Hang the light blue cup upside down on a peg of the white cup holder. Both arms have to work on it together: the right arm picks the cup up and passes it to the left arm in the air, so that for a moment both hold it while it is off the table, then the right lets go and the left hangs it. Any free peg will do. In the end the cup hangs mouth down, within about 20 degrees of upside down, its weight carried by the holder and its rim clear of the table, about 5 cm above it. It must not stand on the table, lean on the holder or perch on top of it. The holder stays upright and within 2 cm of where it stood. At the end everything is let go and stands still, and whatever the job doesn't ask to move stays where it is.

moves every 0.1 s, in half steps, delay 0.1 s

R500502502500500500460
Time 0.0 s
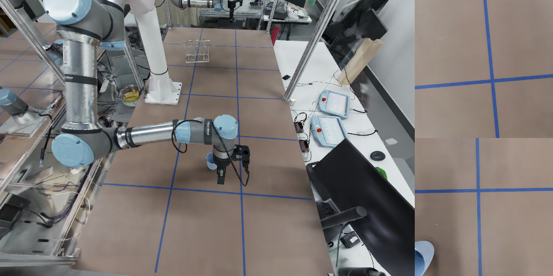C555 R515685331501600492492492401088 L562691732511599505482507402088

R498506506500500500460
R495522522504500500460
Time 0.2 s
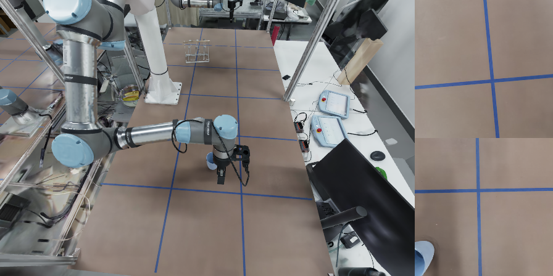C555 R515685331501600492492492401088 L562691732511599505482507402088

R491538538506500500490
R485566571510500500460
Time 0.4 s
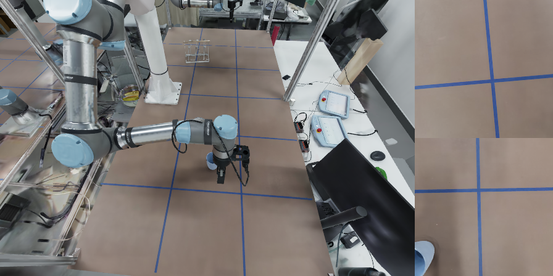C555 R515686332501600492491492401073 L562691732511599505482507402088

R479588595514500499473
R474610617518500501487
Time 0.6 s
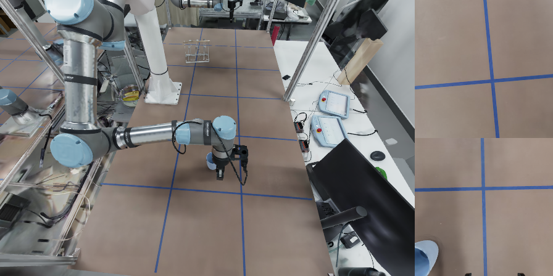C555 R514689335501600494491494401050 L562691732511599505482507402088

R471624631520500501491
R471628633520500501494
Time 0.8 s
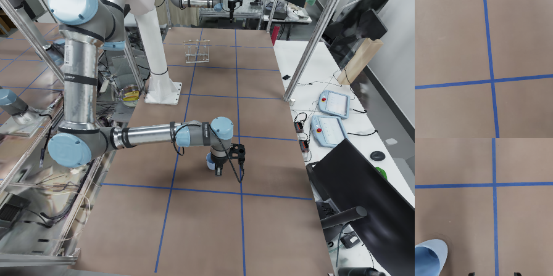C555 R513695342501600497491497400042 L562691732511599505482507402088

R469628629518500501500
R472612609514500501500
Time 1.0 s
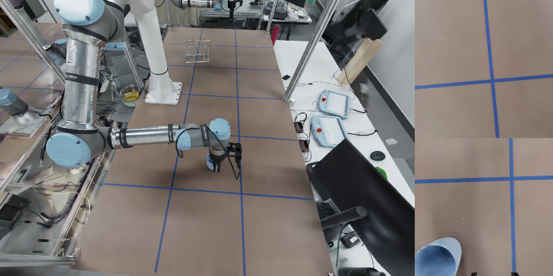C555 R512703350501600501491502400039 L562691732511599505482507402088

R477594589510500500500
R482568563
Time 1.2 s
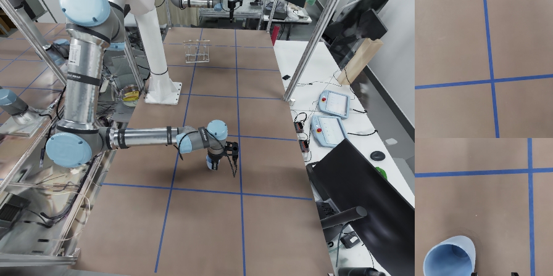C555 R510710357501600505491505400039 L562691732511599505482507402088

R487546540
R493526522
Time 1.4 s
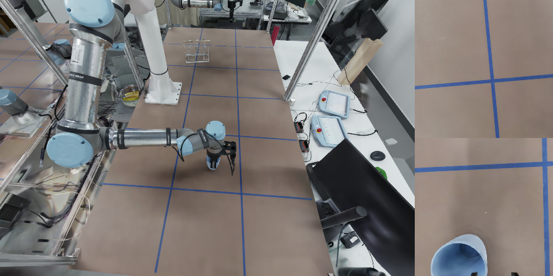C555 R509715361501600506491506401039 L562691732511599505482507402088

R496514512
R498508506
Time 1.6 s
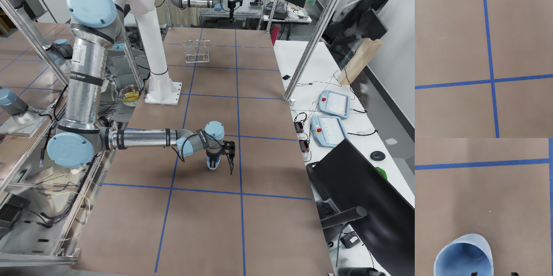C555 R508717363501600507491507401039 L562691732511599505482507402088

R498504502
hold
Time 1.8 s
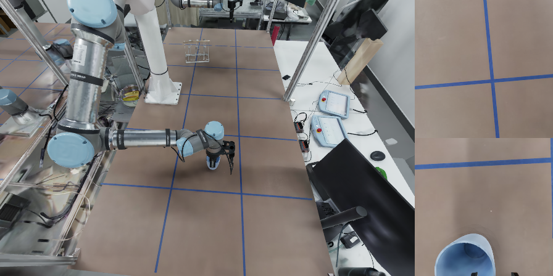C555 R508717363501600507491507401039 L562691732511599505482507402088

hold
hold
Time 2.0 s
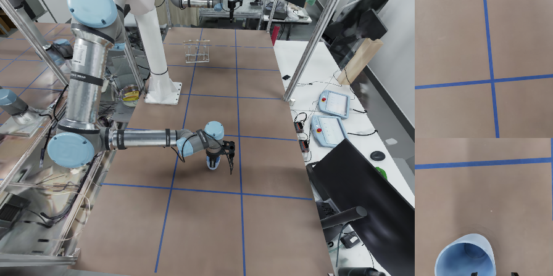C555 R508717363501600507491507401039 L562691732511599505482507402088

R500506500
R502510500
R502526502
R504542504
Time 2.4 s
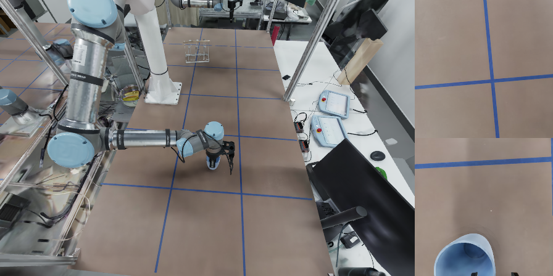C555 R508718363501600507491507401039 L562691732511599505482507402088

R504554504
R504560506
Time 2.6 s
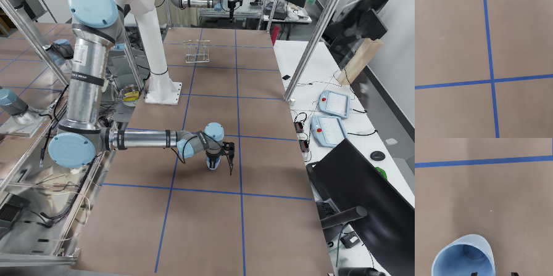C555 R508720363501600507491507401039 L562691732511599505482507402088

R504552504
R502540504
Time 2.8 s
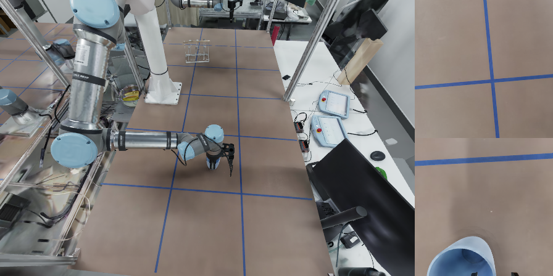C555 R508724364501600507491507401039 L562691732511599505482507402088

R502526504
R502514502
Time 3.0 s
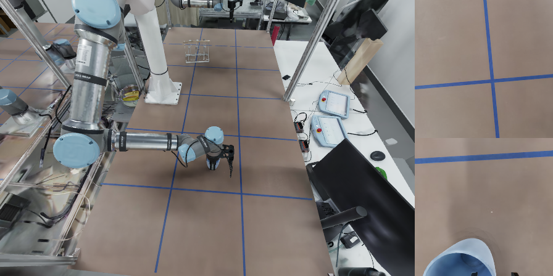C555 R509727364501600507491507401039 L562691732511599505482507402088

R502506502
hold
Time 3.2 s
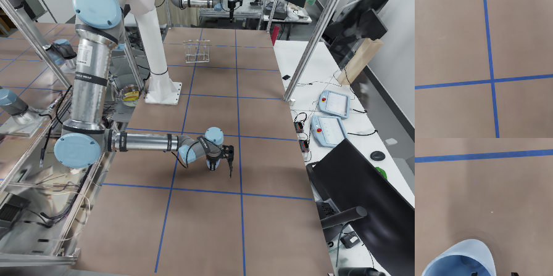C555 R509728364501600507491507401039 L562691732511599505482507402088

hold
hold
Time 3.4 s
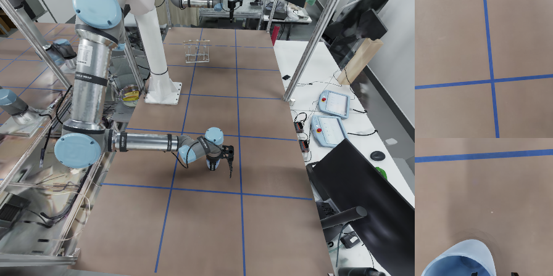C555 R509728364501600507491507401039 L562691732511599505482507402088

R502500502500500500461
R502502502500500500461
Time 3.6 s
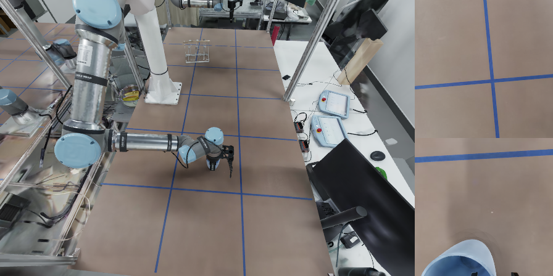C555 R509728364501600507491507401039 L562691732511599505482507402088

R500502502500500500461
hold
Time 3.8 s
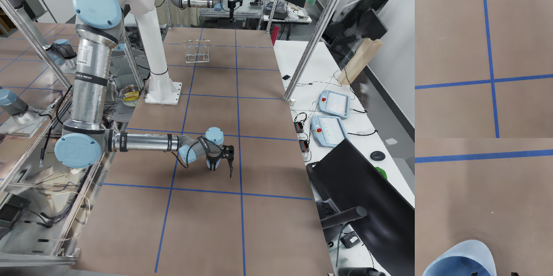C555 R509728364501600507491507401035 L562691732511599505482507402088

R500502500500500500469
R500502500500500500484
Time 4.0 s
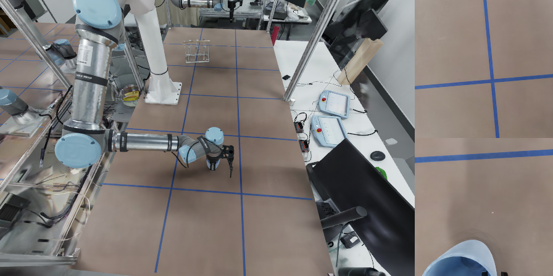C555 R509728364501600507491507401011 L562691732511599505482507402088

R500502500500500500495
R500500500500500500495
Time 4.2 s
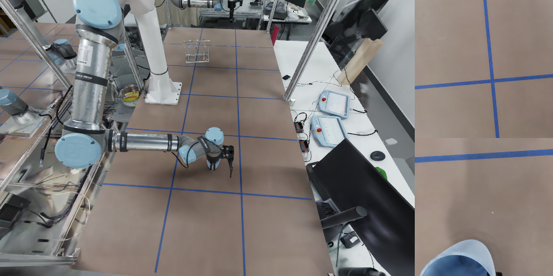C555 R509728364501600507491507401005 L562691732511599505482507402088

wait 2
R500496500 L500500496
R500494500 L498498492
R500476502 L493492470494500498500
R500458504 L488486448492500498500
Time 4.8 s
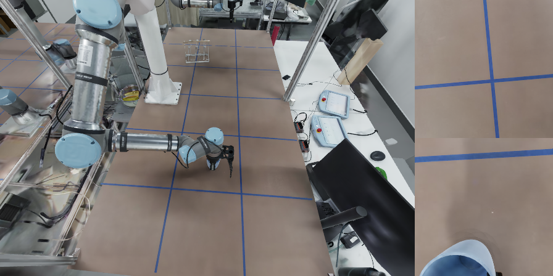C555 R509728364501600507491507401005 L562691731511599505482507402088

R501432522504500500496 L479478411484500495500
R501412538506500500496 L474470377478502493500
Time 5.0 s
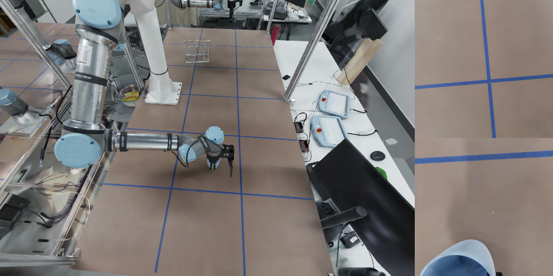C555 R509726364501600507491507401005 L562690729511599504482506402088

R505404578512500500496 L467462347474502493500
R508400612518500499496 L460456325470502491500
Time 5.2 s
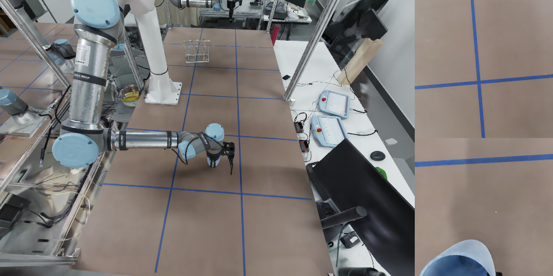C555 R509721366501600508491508401005 L560688722512599500482502402088

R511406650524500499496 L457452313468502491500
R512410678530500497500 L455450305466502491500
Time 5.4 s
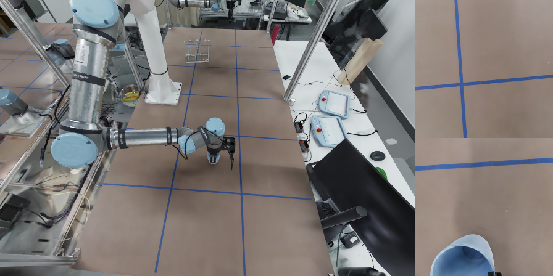C555 R509715372501599511491511401002 L558686712514599493482496402088

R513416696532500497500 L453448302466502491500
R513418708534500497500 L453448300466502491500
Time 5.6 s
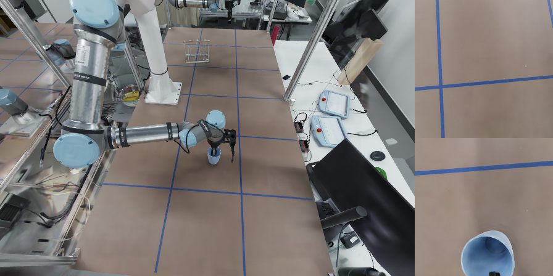C555 R510710382502599517491517402000 L556683700516598487481490402088

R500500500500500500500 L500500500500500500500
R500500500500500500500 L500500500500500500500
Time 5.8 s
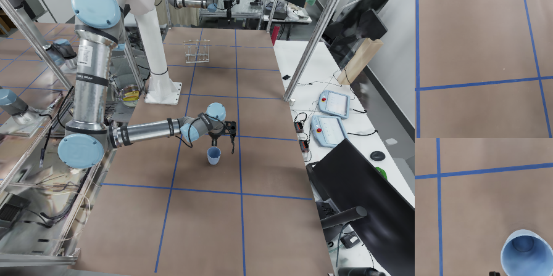C555 R511706394502597523491523403000 L553680689518596480481483403088

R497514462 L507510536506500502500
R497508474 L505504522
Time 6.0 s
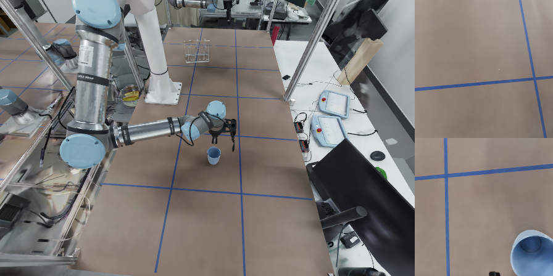C555 R511706394502597523492523403000 L553680689518596480481484403088

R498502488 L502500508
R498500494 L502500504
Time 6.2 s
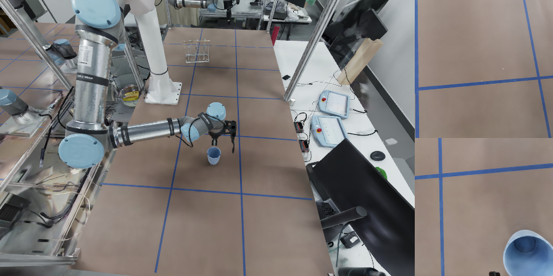C555 R511706392502597522492522403000 L553681691518597481481484403088

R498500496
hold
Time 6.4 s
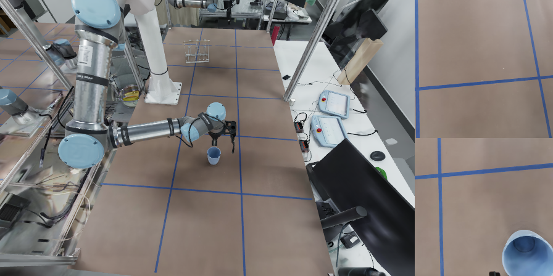C555 R511706392502598522492522403000 L553681691517597481481485403088

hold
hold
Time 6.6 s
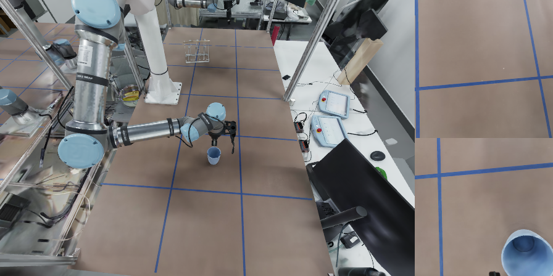C555 R511706392502598522491522403000 L553681691517597481481485403088

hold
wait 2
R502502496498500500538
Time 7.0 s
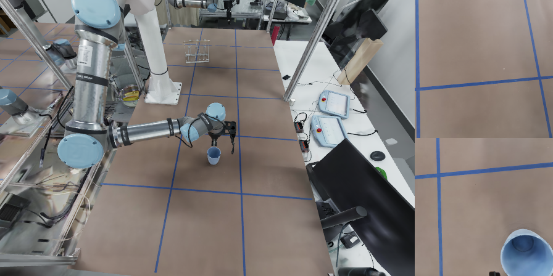C555 R511706391502598522491522403000 L554681691518597481481485403088

R502506490498500500538
R501518468492500500538
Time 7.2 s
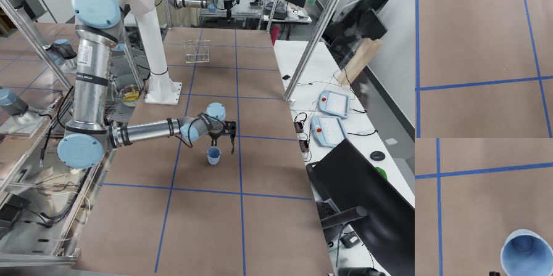C555 R511706391502598522491522403000 L554681691518597481481485403088

R500532444488500500538
R497546418482500503530
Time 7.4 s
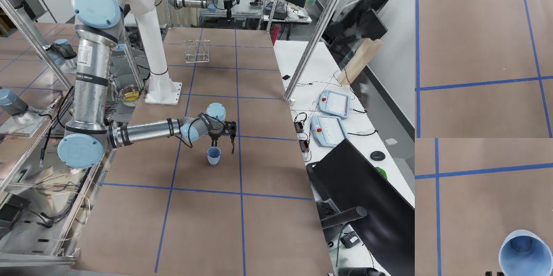C555 R511707390502598521491521403015 L554681691518597481481485403088

R496558398478500503516
R496564400478500503500
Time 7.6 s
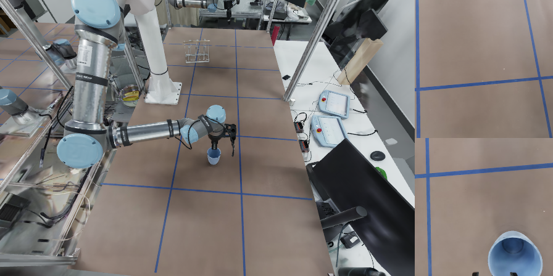C555 R511709386502598517491517402037 L554681691518597481481485403088

R497570406478500503500
R498574432484500503500
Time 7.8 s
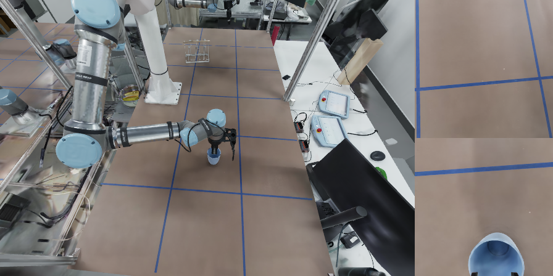C555 R511713380502599513491513401038 L554681691518597481481485403088

R496578456488498502500
R497576478494498500500
